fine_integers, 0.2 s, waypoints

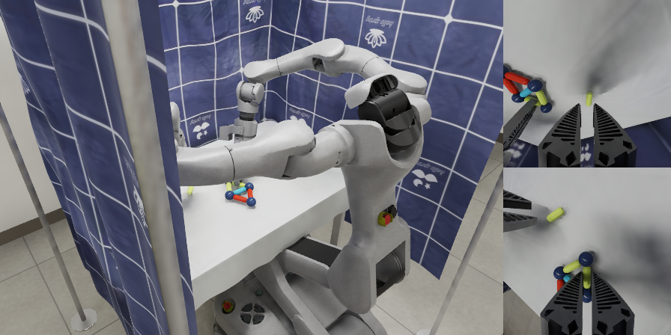R 457 48 26, -14 28 -95, 41 -86 -32, 18. L 531 214 68, 34 -33 -88, 62 78 -6, 29. Camera -465 763 889, 63 -53 -56, -65 -76 0
45721,4846,2594,-27573,-6236,1147,1779,53126,21406,6769,8602,25435,-2945,2929

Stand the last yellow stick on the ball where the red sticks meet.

46018,4626,2673,-27644,-6252,1077,1381,53191,21622,6852,8927,25146,-2949,3060
